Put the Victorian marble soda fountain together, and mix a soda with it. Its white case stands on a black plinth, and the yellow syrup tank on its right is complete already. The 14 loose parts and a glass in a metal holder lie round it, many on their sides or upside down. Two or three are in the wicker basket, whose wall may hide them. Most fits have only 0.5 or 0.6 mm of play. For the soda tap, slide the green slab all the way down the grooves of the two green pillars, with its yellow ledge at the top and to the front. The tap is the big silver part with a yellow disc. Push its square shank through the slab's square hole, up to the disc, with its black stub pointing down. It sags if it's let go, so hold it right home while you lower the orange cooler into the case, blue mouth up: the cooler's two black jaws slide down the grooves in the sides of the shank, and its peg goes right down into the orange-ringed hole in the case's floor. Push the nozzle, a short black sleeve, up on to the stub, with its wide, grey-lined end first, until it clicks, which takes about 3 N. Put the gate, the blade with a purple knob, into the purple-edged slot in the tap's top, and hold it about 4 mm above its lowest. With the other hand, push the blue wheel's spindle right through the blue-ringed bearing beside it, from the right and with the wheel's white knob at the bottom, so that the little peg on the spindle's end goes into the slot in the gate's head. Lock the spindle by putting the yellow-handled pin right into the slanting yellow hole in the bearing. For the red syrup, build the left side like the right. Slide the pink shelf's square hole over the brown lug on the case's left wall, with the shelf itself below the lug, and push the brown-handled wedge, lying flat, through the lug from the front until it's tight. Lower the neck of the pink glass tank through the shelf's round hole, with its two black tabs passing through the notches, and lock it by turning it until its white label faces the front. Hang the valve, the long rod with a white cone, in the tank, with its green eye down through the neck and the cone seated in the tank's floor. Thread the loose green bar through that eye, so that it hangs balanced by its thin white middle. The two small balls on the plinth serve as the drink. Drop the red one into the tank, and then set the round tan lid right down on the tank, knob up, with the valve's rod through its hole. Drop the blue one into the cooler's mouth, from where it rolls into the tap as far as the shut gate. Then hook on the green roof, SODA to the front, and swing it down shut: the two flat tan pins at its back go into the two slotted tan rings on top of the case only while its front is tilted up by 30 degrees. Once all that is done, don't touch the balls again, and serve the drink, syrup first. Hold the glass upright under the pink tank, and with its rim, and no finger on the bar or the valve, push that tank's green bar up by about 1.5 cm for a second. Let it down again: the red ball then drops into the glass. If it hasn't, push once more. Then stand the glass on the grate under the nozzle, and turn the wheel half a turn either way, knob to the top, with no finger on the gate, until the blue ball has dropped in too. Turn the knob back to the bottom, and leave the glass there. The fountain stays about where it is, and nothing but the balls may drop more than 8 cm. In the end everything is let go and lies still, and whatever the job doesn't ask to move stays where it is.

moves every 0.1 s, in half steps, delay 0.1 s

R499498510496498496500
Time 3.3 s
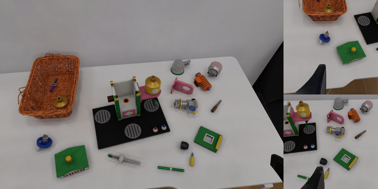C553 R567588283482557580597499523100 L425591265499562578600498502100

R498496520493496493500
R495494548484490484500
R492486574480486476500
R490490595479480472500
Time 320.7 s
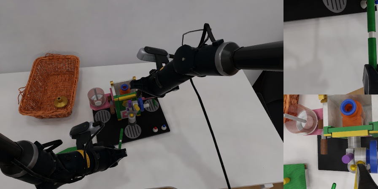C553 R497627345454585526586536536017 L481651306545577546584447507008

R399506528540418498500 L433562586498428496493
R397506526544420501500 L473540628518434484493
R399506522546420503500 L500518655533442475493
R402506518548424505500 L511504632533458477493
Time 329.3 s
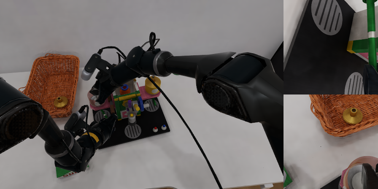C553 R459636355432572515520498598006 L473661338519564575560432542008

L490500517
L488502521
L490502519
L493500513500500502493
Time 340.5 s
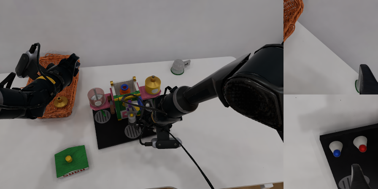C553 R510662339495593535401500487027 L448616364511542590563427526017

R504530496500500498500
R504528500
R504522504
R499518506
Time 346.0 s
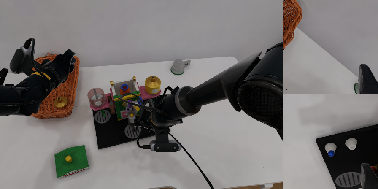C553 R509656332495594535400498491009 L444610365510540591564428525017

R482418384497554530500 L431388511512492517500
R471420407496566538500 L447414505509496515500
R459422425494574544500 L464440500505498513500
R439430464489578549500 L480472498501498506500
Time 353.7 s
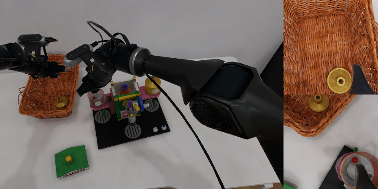C553 R460630355463587532562498578020 L419640375501584555600501495032

L478626456452564517500
L484596458463552510500
L492570465472538503500
L498538478484520500500
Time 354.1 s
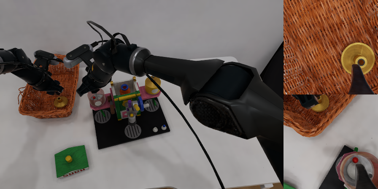C553 R460630355463587532562498578020 L415658369507594532592506462033

L501520488492508499500
L503510492
L503510494
L503510494
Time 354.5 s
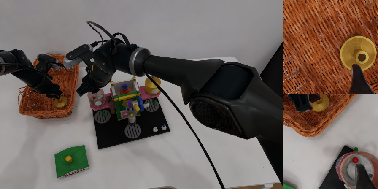C553 R460630355463587532562498578020 L415660368509596528590505457033

L503510494
L501508494
L500506496
hold
hold
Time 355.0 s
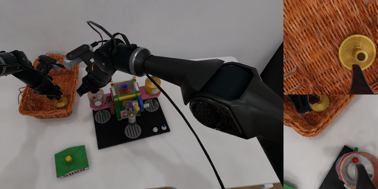C553 R460630355463587532562498578020 L415661367509596527590504457033

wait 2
L498504502498502498500
L498508504
L497522508496504496500
L499530508496504496500
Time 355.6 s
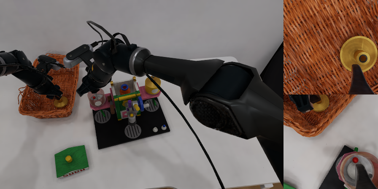C553 R460630355463587532562498578020 L415662368510596527590503457033

L501526506
L504524502
L506520505
L505518507
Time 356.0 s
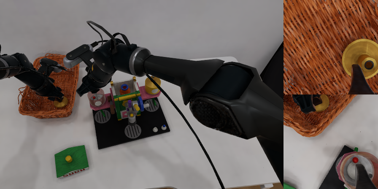C553 R460630355463587532562498578020 L415666368512596525590500456033

L505518507
L505516507
L504510504
L505510507
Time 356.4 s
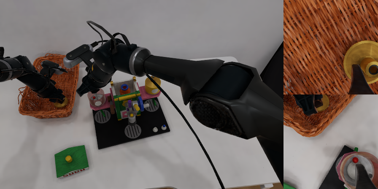C553 R460630355463587532562498578020 L415669369512596524590499456033

L505510509
L505508509
L505504507
L505500507
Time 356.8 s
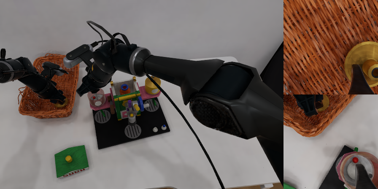C553 R460630355463587532562498578020 L415671369512596523590499456033

L505498507
L503498506
L503498506
L504498504
L504498502
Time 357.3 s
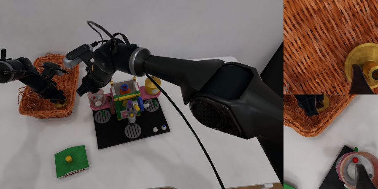C553 R460630355463587532562498578020 L415671369512596524590500456033

hold
hold
hold
hold
L498500500500500500466
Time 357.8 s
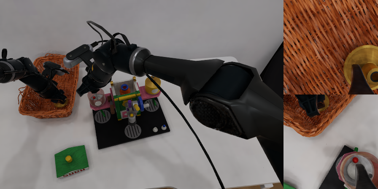C553 R460630355463587532562498578020 L415671370512596524590500456033

L498500500500500500466
L498494500500500500481
L498488500500500500483
L498466498500500500483
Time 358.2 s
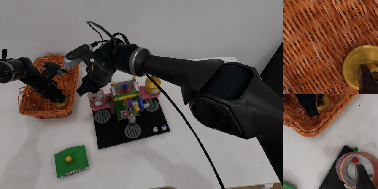C553 R460630355463587532562498578020 L416671370512596525590500456018

L498442498500500500483
L498416498
L498400500
L496414500
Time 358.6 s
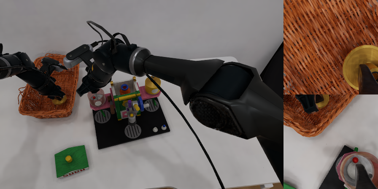C553 R460630355463587532562498578020 L416664370513596525589500455018

L496436498
L496462496
L496476498
L496480500
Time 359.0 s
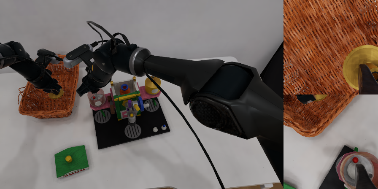C553 R460630355463587532562498578020 L416656369513596524589499455018

L496482502
L496482502
L496482502
L498484502
L498488504
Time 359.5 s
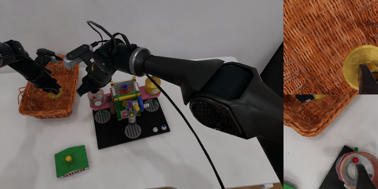C553 R460630355463587532562498578020 L416655369513596524589499455018

L498494502
hold
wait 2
R499488514510498503500
R499478530522496504500
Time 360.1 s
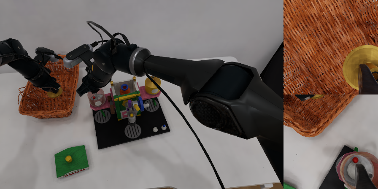C553 R460630355463587532562497578020 L416654369512596524589500455018

R502450561545492511500 L511486495500506502490
R505426587565488515500 L524472486498510502490
R518422600572482520500 L552440467498522504490
R530428604570478521500 L576418449498532504490
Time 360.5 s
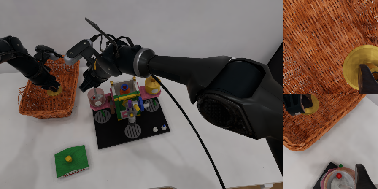C553 R460624363457576549557482580020 L417650369512596524588501453018

R546458583558470520500 L595406441500538502490
R554484560545464517500 L605400440502540500490
R559514514527454515500 L614410443502540496490
R559534476511446513500 L622420448505540494490
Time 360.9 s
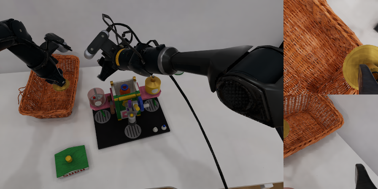C553 R468619376441554561548462579020 L431633362516596524578503437018

R554542427496438516500 L633452453501542494490
R549542396486436517500 L641478456496544496490
R536526401484448514500 L616504464492536497490
R523512416485460512500 L587514475494526499490
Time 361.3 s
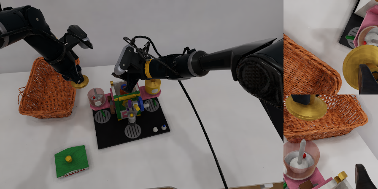C553 R478626366422549538523467591020 L452623355522595521562503421018

R509500451491478507500 L546520487494514501490
R504494478495490506500 L519518494496506502490
R503494494 L506514497
R502496500 L502512498
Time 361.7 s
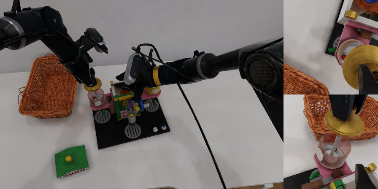C553 R479627358416548525512472595020 L460624353524596517555501417018

R504498500 L504512498
R504498500 L504512498
L504510498
L502508498
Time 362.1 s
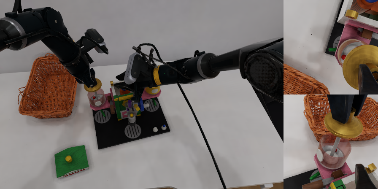C553 R479627358415547524512472595020 L460625353524596517555501417018

hold
hold
hold
L500506502498502500490
L500512504
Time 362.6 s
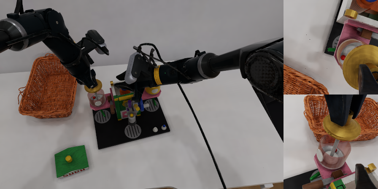C553 R479627358415547524512472595020 L460625353523596516555501416018

L498510504
L498508502
L498506502
L498506502
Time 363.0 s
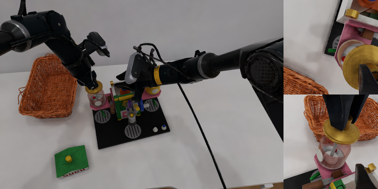C553 R479627358415547524512472595020 L460627353523596515554500416018

L498508502
L498508502
L498510502
L498510502
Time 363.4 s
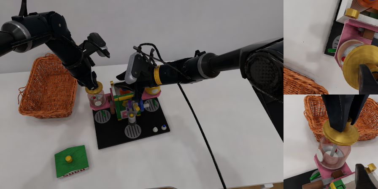C553 R479627358415547524512472595020 L460628353523596515553500416018

L498508502
L498506500
L498506500
L498504500
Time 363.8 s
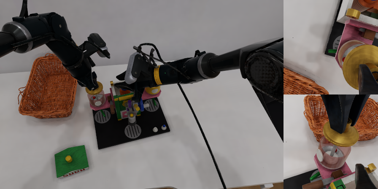C553 R479627358415547524512472595020 L460628354523596515553500415018

L498504500
L498504500
hold
hold
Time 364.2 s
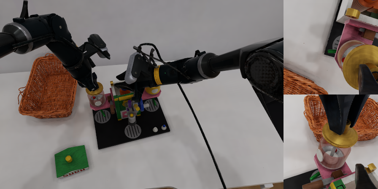C553 R479627358415547524512472595020 L460629353523596515554500416018

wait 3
L500502502
L500504500
L500512500
L500520500
L500524500
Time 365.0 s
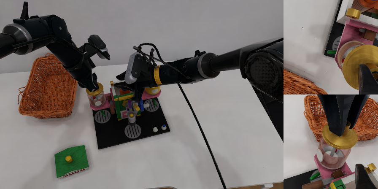C553 R479627358415547524512472595020 L460630353524596515554500416018

L498524500
L498520500
L498518500
L500518500
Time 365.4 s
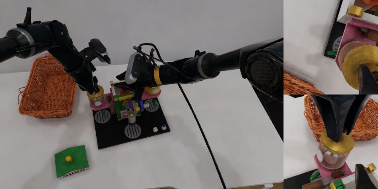C553 R479627358415547524512472595020 L460633353524596515554500416018

L500518500
L500516500
L500514500
L500510500
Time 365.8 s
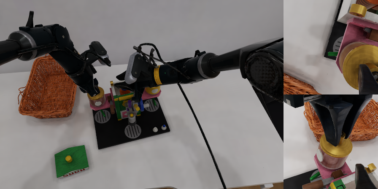C553 R479627358415547524512472595020 L460635353524596515554500416018

L500506500
L500504500
L500504500
L500504500
L500504500
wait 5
L498502500
L498500500
hold
hold
L500500498500500500514
L500500498500500500510
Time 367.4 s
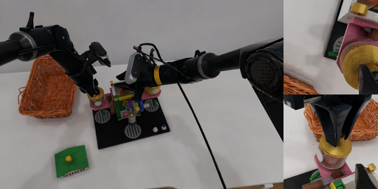C553 R479627358415547524512472595020 L460636353524596515554500416019

L500500498500500500507
L498500496
L499502494
L499500494
L495484491
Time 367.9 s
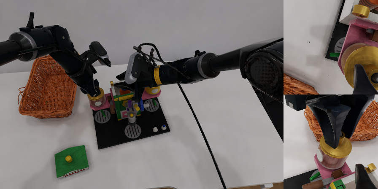C553 R479627358415547524512472595020 L460636354524596516554501416028

L491468491
L489454491
L487446491
L491458493
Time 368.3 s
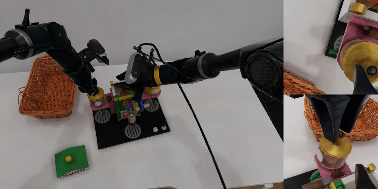C553 R479627358415547524512472595020 L459633353524596516554500416028

L494472497
L498482502
L498486502
L498486502
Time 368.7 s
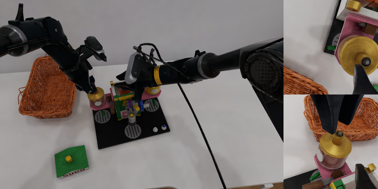C553 R479627358415547524512472595020 L458630352524596515554500416028

L498486502
L498488504
L498490504
L498496502
hold
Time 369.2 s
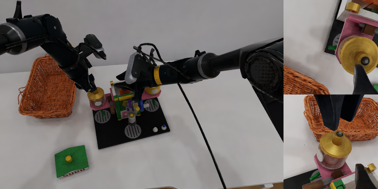C553 R479627358415547524512472595020 L458628352524596516554500416028

hold
hold
R511488515502506498500
R521476528506512499500 L502500500
R546448557510528499500 L517492490498494496500
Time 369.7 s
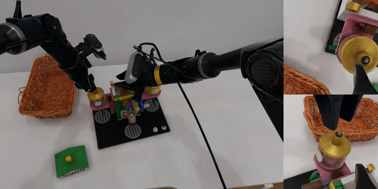C553 R480626358415547525513472595020 L458628353524596516554500416028

R570428582516540498500 L532486479497490492500
R591410594518550498500 L572474461496486483500
R603404595519554496500 L614468443494486477500
R614402582515554495500 L650478453502498478500
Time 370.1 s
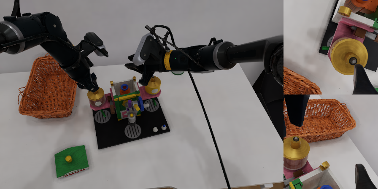C553 R490613370423544545531464588020 L463625349527595516558497419028

R621404573512554497500 L664492471512510481500
R629406559510554497500 L663522495523530492500
R634408550508556499500 L660546512530542501500
R635414534506554499500 L651576522533550509500
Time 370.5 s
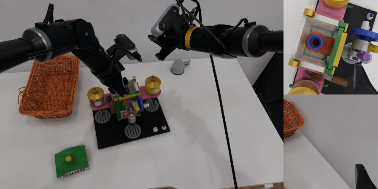C553 R510596381440540569555457572020 L488623345536591520551498414028

R636418522504554500500 L640594523536556518500
R610438509502542500500 L620614510530554523500
R584458503500532500500 L603628497521550526500
R546482501498518500500 L567640475507534529500
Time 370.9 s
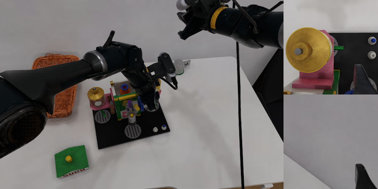C553 R530582385460537584572455553020 L509639348533591524524516404028

R522498500498510498500 L539644458495520532500
R510504501 L511616455489506527500
R506506501 L496588459486496523500
R502504500 L495546475491496511500
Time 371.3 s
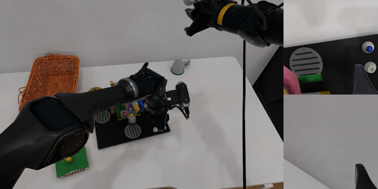C553 R534580385465537586574455549020 L515660342521596519510517402028

L499520488497498506500
L503510492
L505508492
L505508492
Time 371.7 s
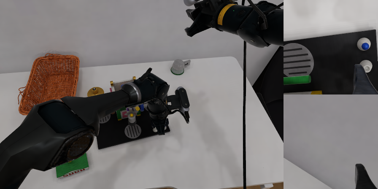C553 R534581385466537586575455549020 L514663341517597517512516402028

L505508492
L505508492
L503508494
L500506496
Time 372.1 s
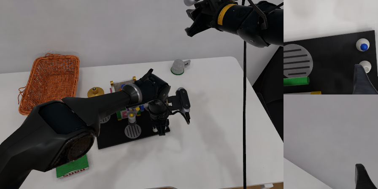C553 R534581385467538586575455549020 L515663340517597517511516402028

L500504500
hold
hold
hold
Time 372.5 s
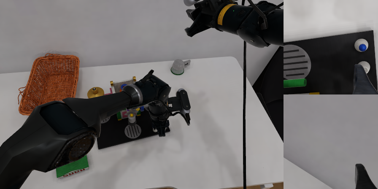C553 R534581385467538586575455549020 L515664340517597517511515402028

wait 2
L504500500
L508500503
L516504504
L522508504
L516518502
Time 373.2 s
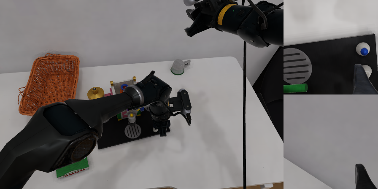C553 R534581385467538586575455549020 L516664341518597518511516402028

L510524501
L504522500
L502518502
L500514502
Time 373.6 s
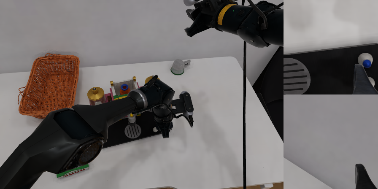C553 R534581385467538586575455549020 L518668341518597518511516402028

L500514502
L500514502
L498510502
L498508502
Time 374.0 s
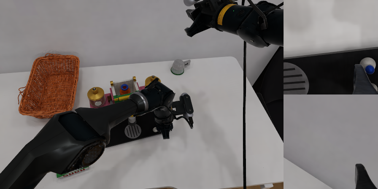C553 R534581385467538586575455549020 L519671341517597518511516402028

L498506502
L498502504
hold
L496498502
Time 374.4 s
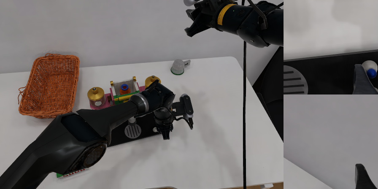C553 R534581385467538586575455549020 L519673342518597518511516402028

L496498500
L496498500
L496498500
L496498502
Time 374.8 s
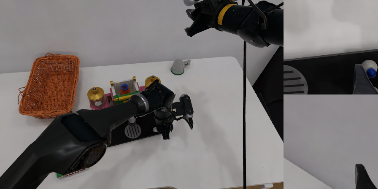C553 R534581385467538586575455549020 L519673341517597518511516402028

hold
hold
L498498502498500500495
L500498502498500500495
L500500500498500500495
